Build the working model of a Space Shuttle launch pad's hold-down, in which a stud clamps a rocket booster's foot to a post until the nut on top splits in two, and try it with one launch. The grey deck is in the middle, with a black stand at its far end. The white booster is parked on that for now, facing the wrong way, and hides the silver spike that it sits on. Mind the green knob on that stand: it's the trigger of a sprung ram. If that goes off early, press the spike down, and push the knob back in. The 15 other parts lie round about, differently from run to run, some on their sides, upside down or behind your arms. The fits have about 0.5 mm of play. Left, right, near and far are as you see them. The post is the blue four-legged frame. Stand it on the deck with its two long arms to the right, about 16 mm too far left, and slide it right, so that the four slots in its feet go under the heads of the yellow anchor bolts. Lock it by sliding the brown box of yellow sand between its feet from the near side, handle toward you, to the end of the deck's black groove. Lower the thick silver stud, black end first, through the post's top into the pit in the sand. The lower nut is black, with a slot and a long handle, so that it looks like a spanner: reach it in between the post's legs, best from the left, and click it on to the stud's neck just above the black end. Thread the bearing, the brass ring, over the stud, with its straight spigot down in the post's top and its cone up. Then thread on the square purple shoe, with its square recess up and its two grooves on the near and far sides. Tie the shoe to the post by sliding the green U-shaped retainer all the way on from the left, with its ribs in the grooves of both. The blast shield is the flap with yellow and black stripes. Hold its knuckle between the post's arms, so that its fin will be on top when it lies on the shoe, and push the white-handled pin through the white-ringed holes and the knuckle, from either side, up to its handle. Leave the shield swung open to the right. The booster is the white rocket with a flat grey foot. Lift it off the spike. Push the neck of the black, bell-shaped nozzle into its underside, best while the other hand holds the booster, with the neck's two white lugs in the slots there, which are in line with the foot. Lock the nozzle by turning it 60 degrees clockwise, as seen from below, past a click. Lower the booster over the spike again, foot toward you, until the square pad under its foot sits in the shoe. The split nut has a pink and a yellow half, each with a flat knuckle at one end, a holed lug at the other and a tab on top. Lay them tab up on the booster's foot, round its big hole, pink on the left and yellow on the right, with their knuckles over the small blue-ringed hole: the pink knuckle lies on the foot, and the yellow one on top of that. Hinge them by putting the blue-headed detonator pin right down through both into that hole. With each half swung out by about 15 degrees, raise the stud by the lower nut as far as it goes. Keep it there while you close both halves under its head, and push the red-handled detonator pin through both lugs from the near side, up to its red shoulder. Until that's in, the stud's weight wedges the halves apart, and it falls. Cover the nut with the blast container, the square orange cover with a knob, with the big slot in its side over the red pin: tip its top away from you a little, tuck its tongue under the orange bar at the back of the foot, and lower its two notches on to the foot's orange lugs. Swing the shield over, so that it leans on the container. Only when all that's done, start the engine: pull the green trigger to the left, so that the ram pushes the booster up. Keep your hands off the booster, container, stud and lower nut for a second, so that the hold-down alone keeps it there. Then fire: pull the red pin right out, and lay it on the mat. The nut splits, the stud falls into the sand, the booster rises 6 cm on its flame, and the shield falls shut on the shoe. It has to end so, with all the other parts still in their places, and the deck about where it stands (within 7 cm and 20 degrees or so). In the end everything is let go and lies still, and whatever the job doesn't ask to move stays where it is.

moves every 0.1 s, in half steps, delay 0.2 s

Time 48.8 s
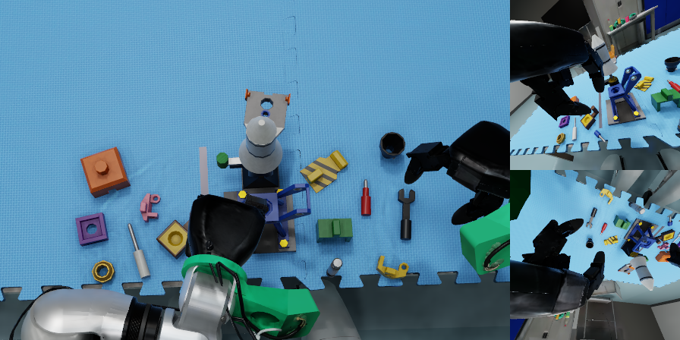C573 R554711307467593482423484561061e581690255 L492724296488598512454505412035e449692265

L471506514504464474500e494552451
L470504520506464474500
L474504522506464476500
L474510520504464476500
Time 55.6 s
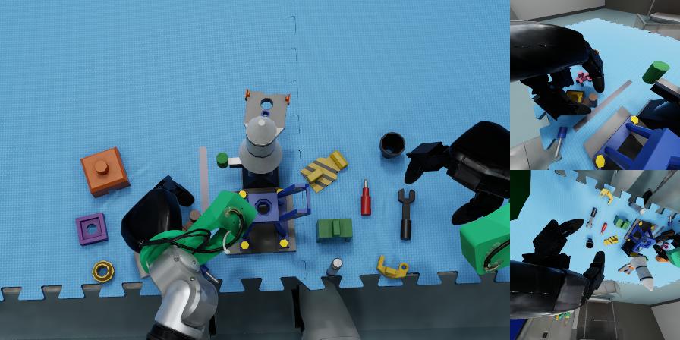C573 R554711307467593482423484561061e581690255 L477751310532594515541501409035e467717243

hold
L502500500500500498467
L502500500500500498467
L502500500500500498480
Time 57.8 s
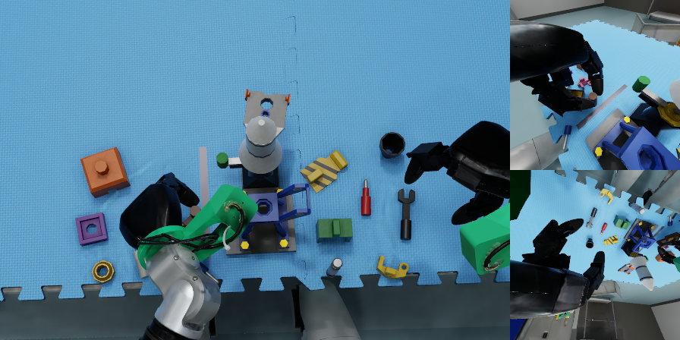C573 R554711307467593482423484561061e581690255 L478744309534593514541499409015e465716245

L498496502
L496498502
L496498504
L496498504
L496498502
L498498502
L496498496502514502490
L495500488502530502490
L499500482502544500490
L507500482500546498490
L505500482500546498490
L505498482500546496490
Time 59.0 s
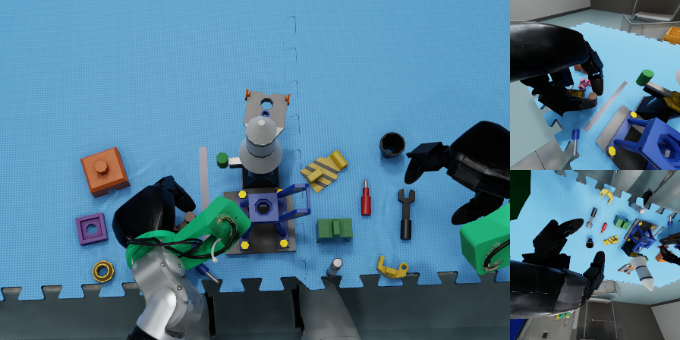C573 R554711307467593482423484561061e581690255 L476744307534594509525500403015e459715242

L499500482500544496490
L501498482500544496490
L499506488500530496490
L498510494500516496490
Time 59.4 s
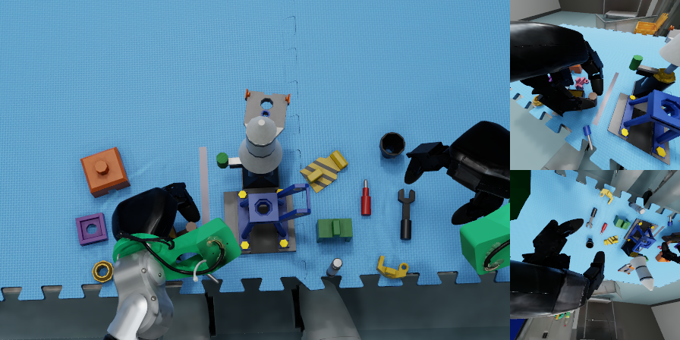C573 R554711307467593482423484561061e581690255 L477745304535594499497499400015e452713240

L498514498
L492514501500502498490
L492516501
L494510502
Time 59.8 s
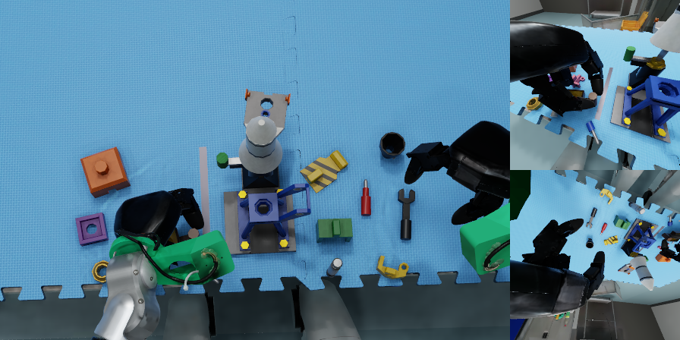C573 R554711307467593482423484561061e581690255 L477747303536593495486500401015e450712239

L494504502
L494500502
L496498502
L496498502
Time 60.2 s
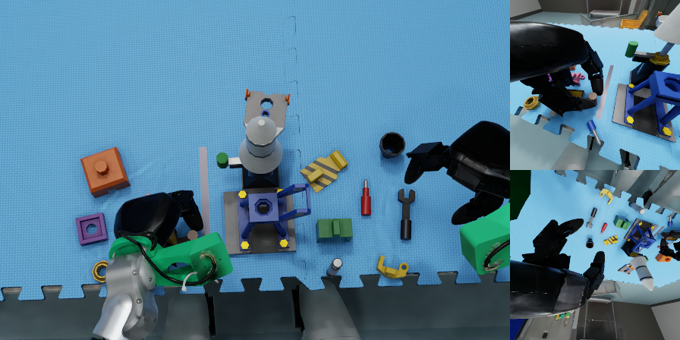C573 R554711307467593482423484561061e581690255 L477749302536593494485499401015e450712239

L494498502
L494498502
L494498502
L494498502
L494498502
L494498502
L496498502
hold
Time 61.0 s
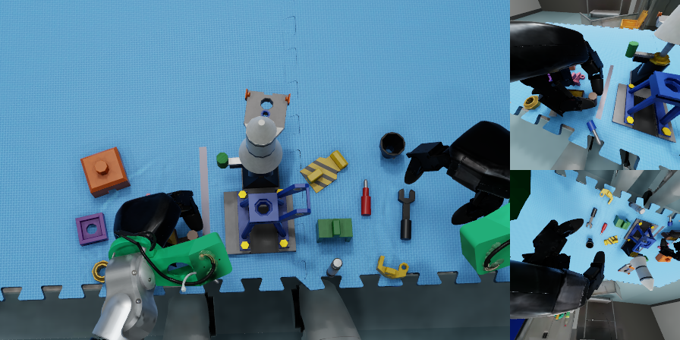C573 R554711307467593482423484561061e581690255 L477749302536593494485499401015e450712239

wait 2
L498504502
L498508500
L498512500502498502490
L500512500
L500510500
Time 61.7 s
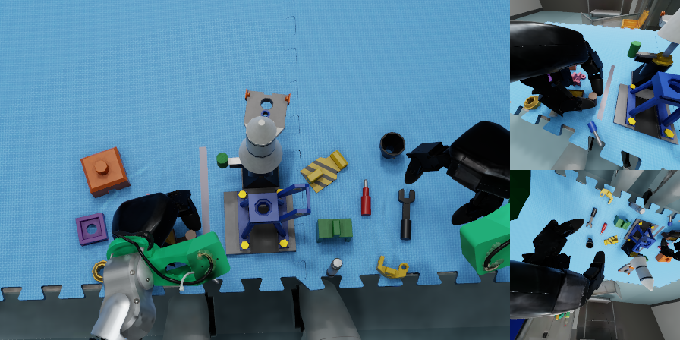C573 R554711307467593482423484561061e581690255 L476749303536593495486500401015e450712239

L502506500
L502504498
L502504498
hold
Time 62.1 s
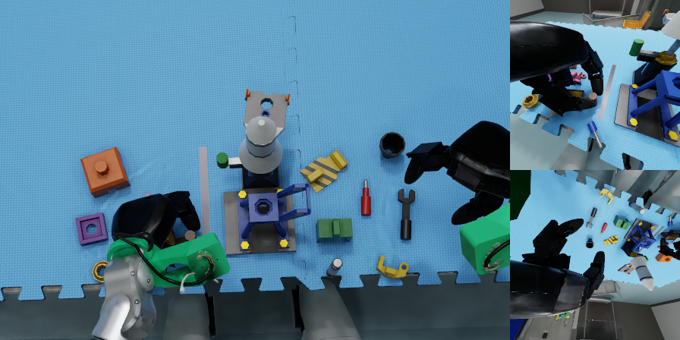C573 R554711307467593482423484561061e581690255 L476750303536593496487500401015e450712239

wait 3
L502502500500500500529
L502500500500500500529
L500500500500500500521
L500500500500500502514
L500500500500500502510
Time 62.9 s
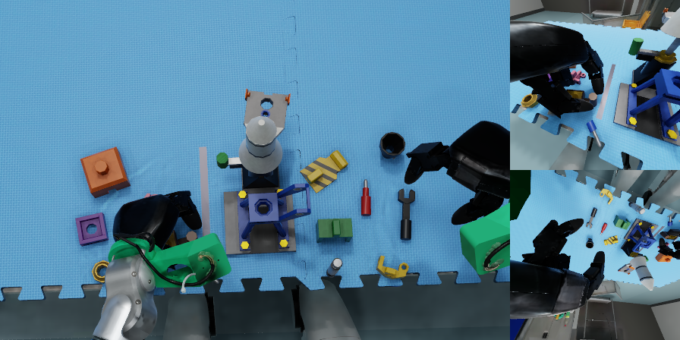C573 R554711307467593482423484561061e581690255 L476751303536593495487500401025e450712238

L500500500500500500508
L500498500500500500507
L500498500500500500506
L500500500500500500505
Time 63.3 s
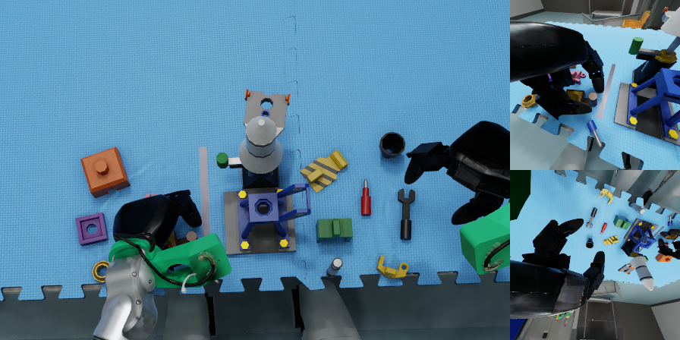C573 R554711307467593482423484561061e581690255 L476751302536593495487500401031e450712238

L500500500500500500505
L500500500500500500505
L500500500500500500505
L500500500500500500505
L490472501500500500489
L480446502500500500489
L486440501505504512495
L498450500508506525500
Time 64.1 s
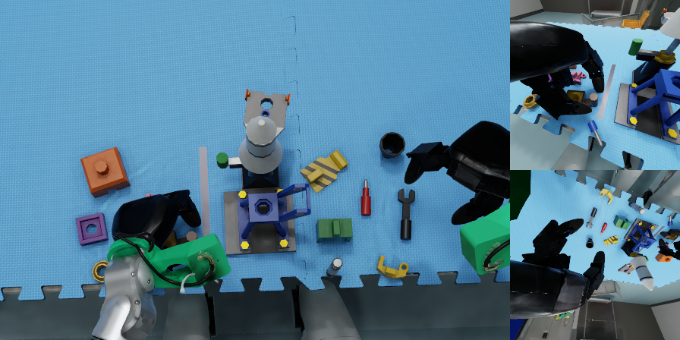C573 R554711307467593482423484561061e581690255 L476750302536593495486500401032e450712238

L508464499513510537500
L508474497515510541500
L508482497515510541500
L508486497515510541500
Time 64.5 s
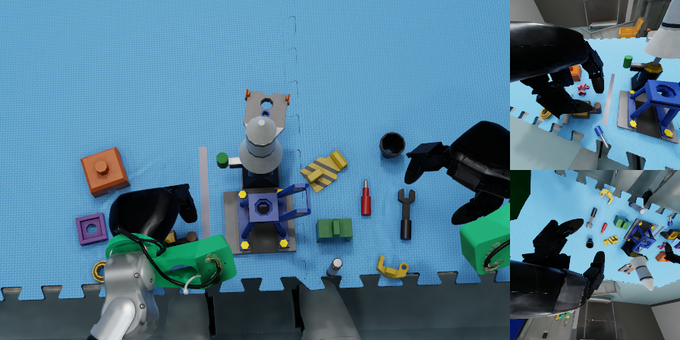C573 R554711307467593482423484561061e581690255 L475741302521598498481502402027e447710240

L508490497515512541500
L506490496515512543500
L508494497515512543500
L508494497517510543500
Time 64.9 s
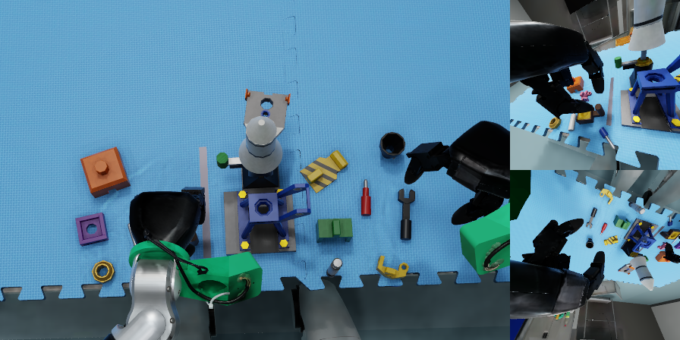C573 R554711307467593482423484561061e581690255 L477738301498600505472504404027e447709242

L508498497517510541500
L508502499517510541500
L508506499515510541500
L508506499517510541500
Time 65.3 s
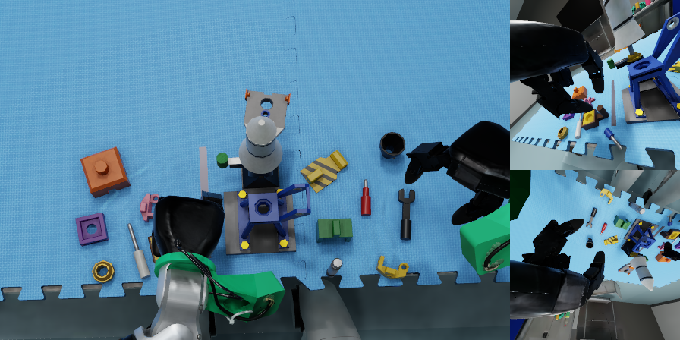C573 R554711307467593482423484561061e581690255 L479738301474595515463504407027e449709245

L508512497517512541500
L508514499517512541500
L504510500512508529500
L498510504507504517500
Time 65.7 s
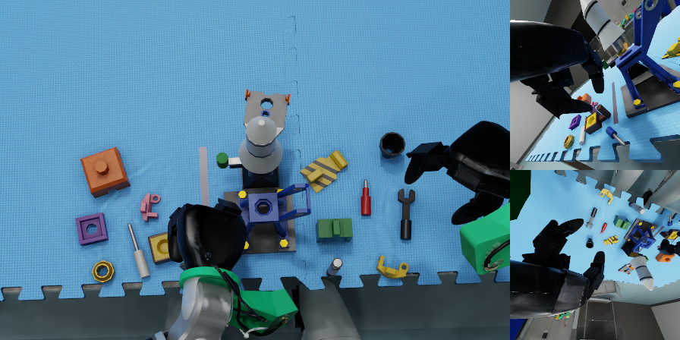C573 R554711307467593482423484561061e581690255 L481740300454585525455501411027e451710246

L494510506505502508500
L493512508504500506500
L494514506e497494512
L494514504502500502500e497492514
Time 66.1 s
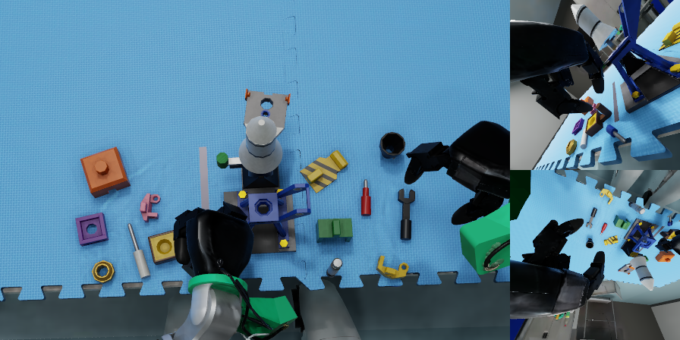C573 R554711307467593482423484561061e581690255 L480742300446579530452500412027e453711247

L494512504502500502500
L494510500
L496502502
hold
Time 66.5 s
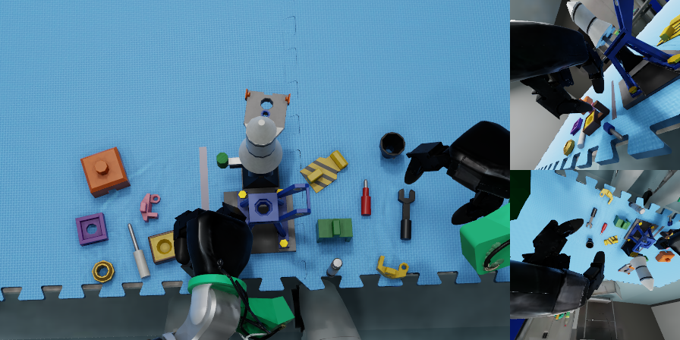C573 R554711307467593482423484561061e581690255 L480744301444577530451499413027e453710248

hold
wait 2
L494506506
L487514509502502500500
L485518509
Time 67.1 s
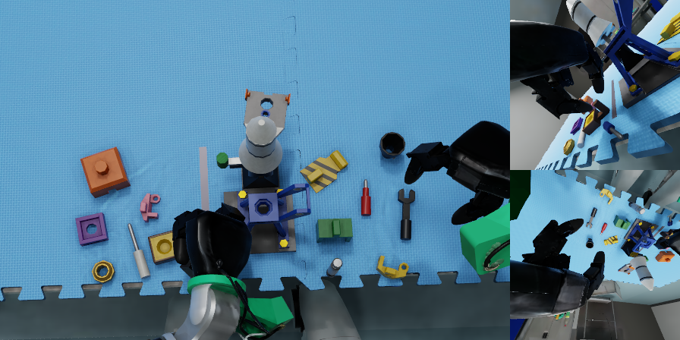C573 R554711307467593482423484561061e581690255 L480744301444577531452500413027e453710248

L485516507
L487516507
L488516505
L488516505
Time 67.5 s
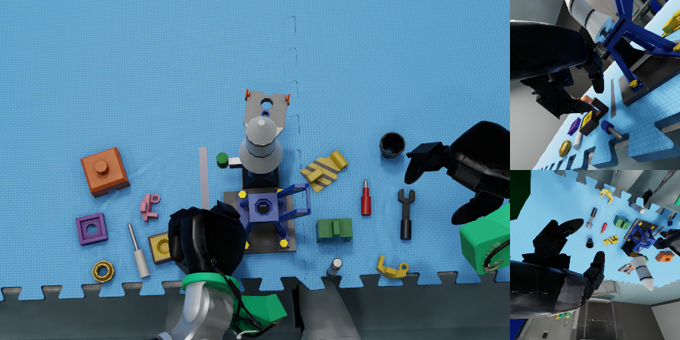C573 R554711307467593482423484561061e581690255 L478746303445577532451501413027e452710248

L490514503
L494510504
L498504502
L498502500
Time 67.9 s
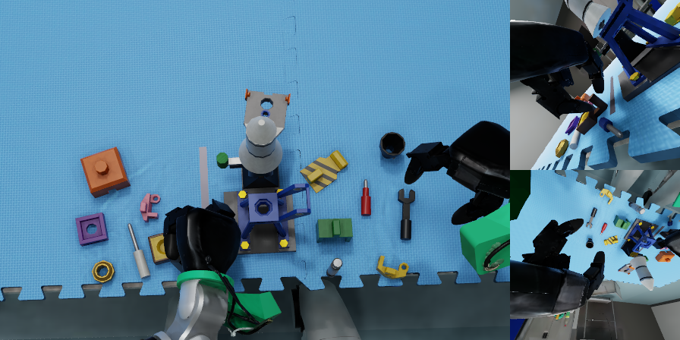C573 R554711307467593482423484561061e581690255 L476749303445577532451501413027e452710247

hold
hold
L498502498
L498502498498500498500
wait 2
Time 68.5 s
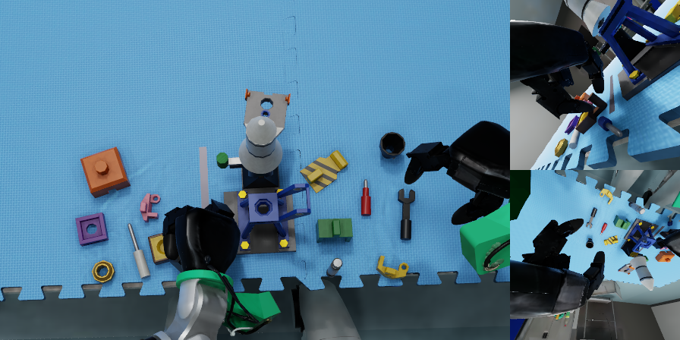C573 R554711307467593482423484561061e581690255 L476749303445577532451500413027e452711247

hold
hold
L500502500500500500476
L500502500500502500476
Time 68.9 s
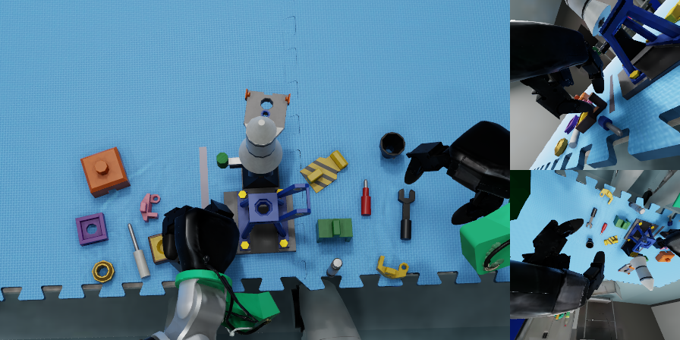C573 R554711307467593482423484561061e581690255 L476749303445578531451500413027e452710247

L498502500500500500486
L500500500500500500491
L500500498500500500491
L500500498500500500491
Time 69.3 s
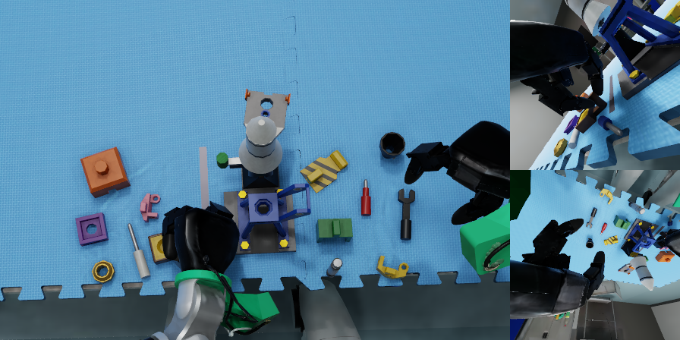C573 R554711307467593482423484561061e581690255 L476749303446578532450501413014e452710247

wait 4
L500470500
L500440500
L502448502
L510472501
L504494500
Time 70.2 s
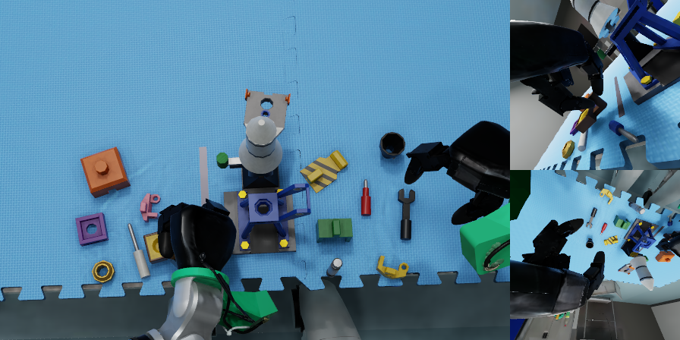C573 R554711307467593482423484561061e581690255 L475744303445578531451500413014e450709248

L502496502
L502496502
L502496502
L502498502
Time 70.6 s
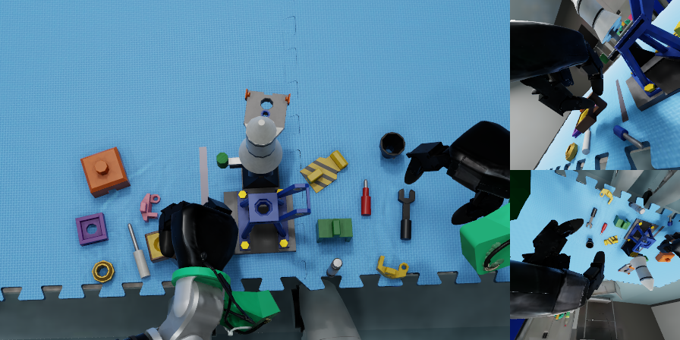C573 R554711307467593482423484561061e581690255 L476742303446578531451500413014e449708248

L502498504
L500498504
L500498504
L500498504
L500498502
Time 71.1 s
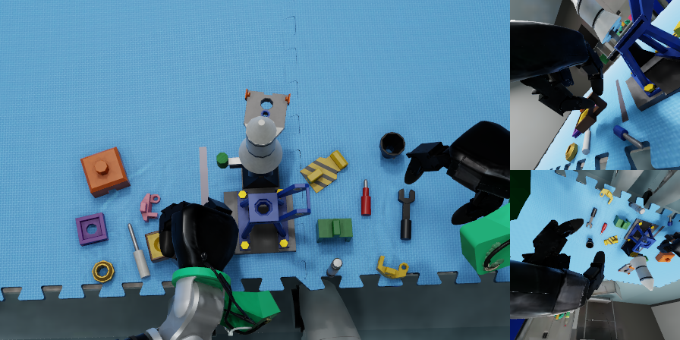C573 R554711307467593482423484561061e581690255 L476742303446578531451500413014e448707248

hold
L486468497500514502491
L473436490500528502491
L473426484500538500491
L499428482500548494491
L509442483501550492491
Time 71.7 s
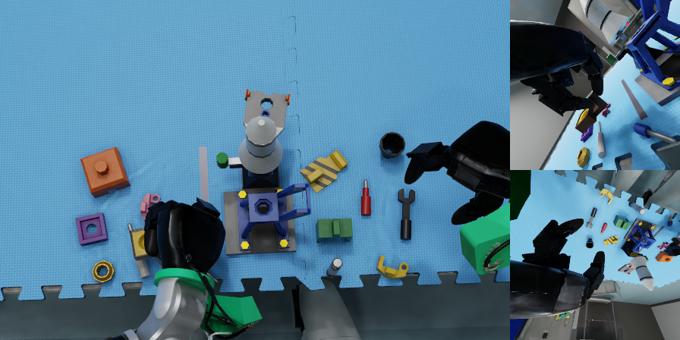C573 R554711307467593482423484561061e581690255 L471736302446576536443498418014e442702247

L511448481500548494491
L515458481500548494491
L515462483500548496491
L517472483498548496491
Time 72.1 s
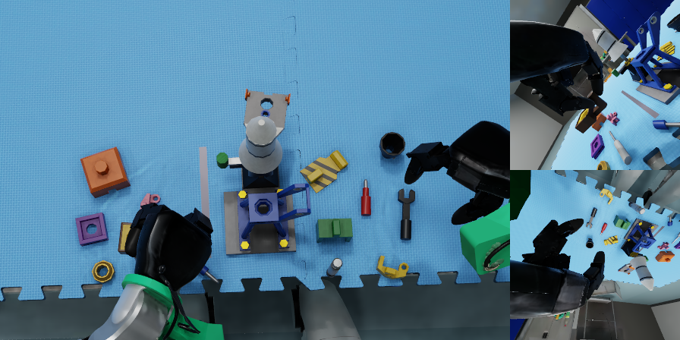C573 R554711307467593482423484561061e581690255 L470727299459577549422499437014e432689243

L519478483498548496491
L519486483498548496491
L521488484500546496491
L521496484500544498491
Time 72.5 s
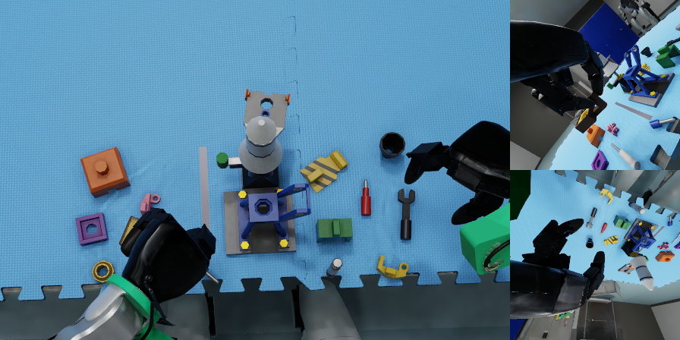C573 R554711307467593482423484561061e581690255 L472722295476577559407500462014e428679240

L521500484498544498491
L523504486500544500491
L523510486500544502491
L525518484500544502491
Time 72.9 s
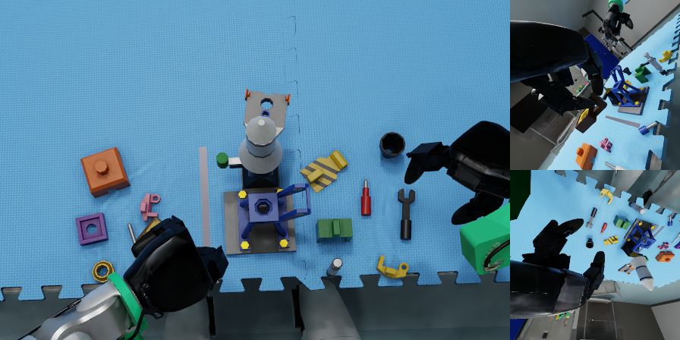C573 R554711307467593482423484561061e581690255 L478721292495577564401502490014e428676240

L529522484500544500491
L533528484498544500491
L535532485498544502491
L541538487500544502491
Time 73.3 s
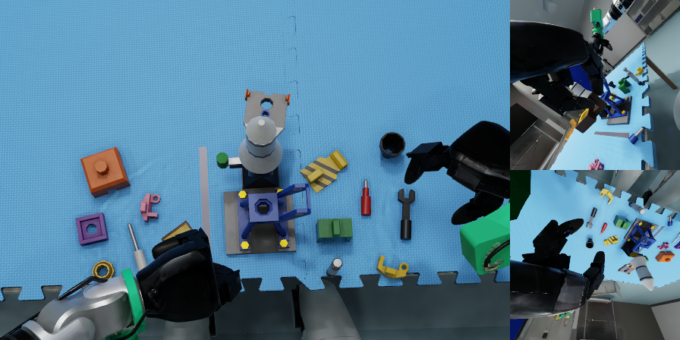C573 R554711307467593482423484561061e581690255 L484723289514576563402503518014e429678244

L543544485500542502491
L547552487498540502491e531552536
L547554489498538502491e538552535
L530544496500526502491
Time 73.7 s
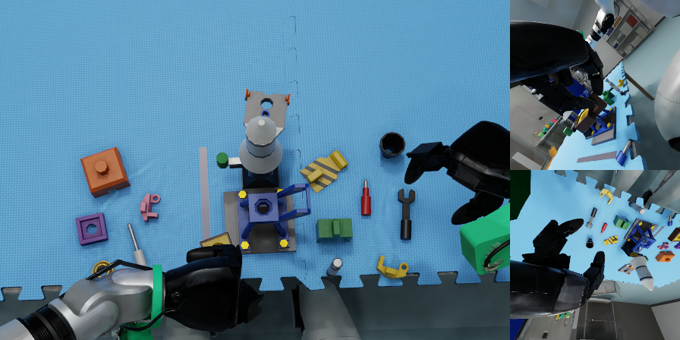C573 R554711307467593482423484561061e581690255 L494730285531576557411503545014e432684250

L524538502502518502491
L522534502500514502491
L524532500498512500491
L514526503498508502491
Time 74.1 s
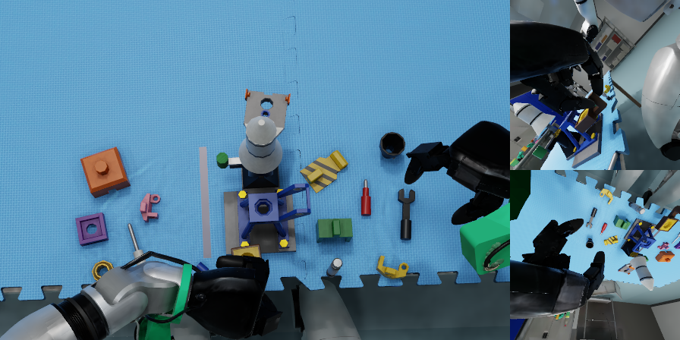C573 R554711307467593482423484561061e581690255 L501738283541576551421502561014e438692255

L508522505
L506518504
L504516506500500498491
L506514504
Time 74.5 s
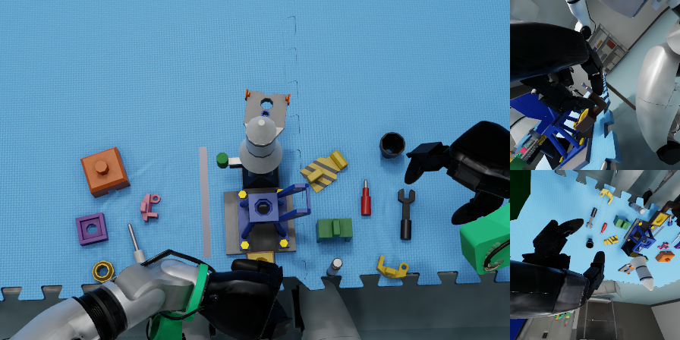C573 R554711307467593482423484561061e581690255 L504743282543577548424502565014e442695257

L506514504
L506514504498500498491e511498513
L504512504e509494515
L502508502
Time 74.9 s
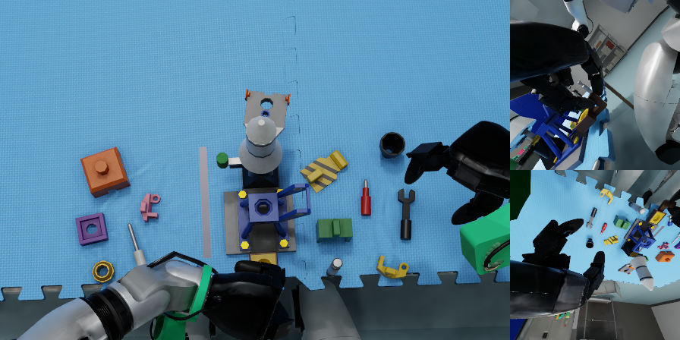C573 R554711307467593482423484561061e581690255 L505746282544576548425501567014e444697257

L502500502
L502496506
L502494506
L502494506
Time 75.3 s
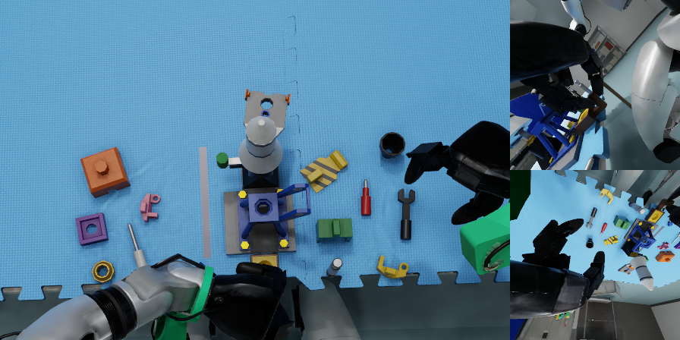C573 R554711307467593482423484561061e581690255 L506748282544577547426501567014e445696259

L502494506
L502494506
L502494506
L502494506
L502494506
L502494506
L502496506
L500498504
hold
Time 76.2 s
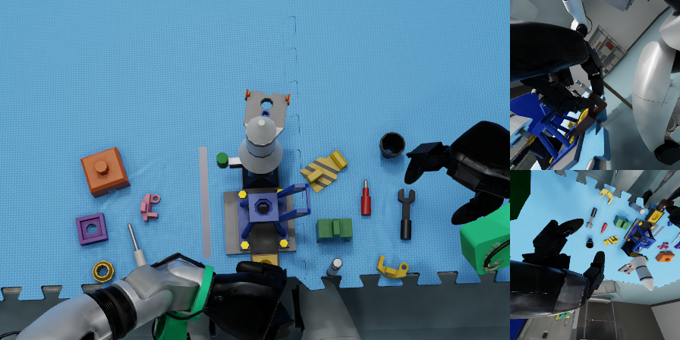C573 R554711307467593482423484561061e581690255 L506747282544577547426502567014e445696259

hold
hold
L502500502
L502502502500498502491
L502502502
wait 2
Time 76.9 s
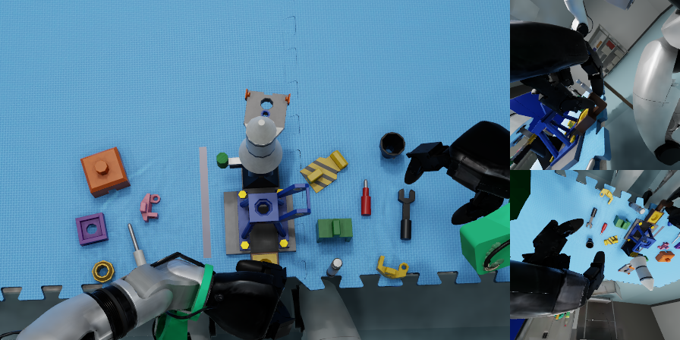C573 R554711307467593482423484561061e581690255 L506747283544577547425502566014e445696259

hold
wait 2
L502500506
L501500510
L499502514
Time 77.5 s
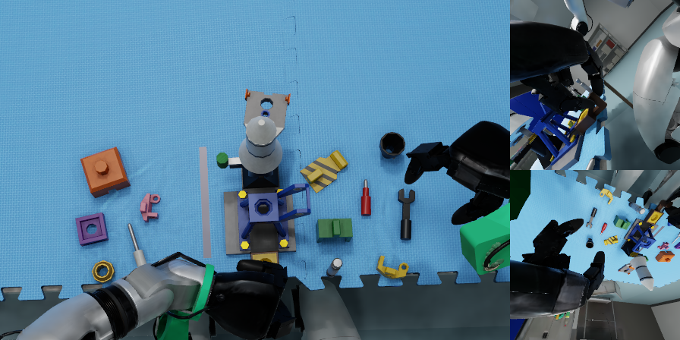C573 R554711307467593482423484561061e581690255 L506748283543577547425502566014e445696259

L497502516
L496502524
L496500532
L497498536
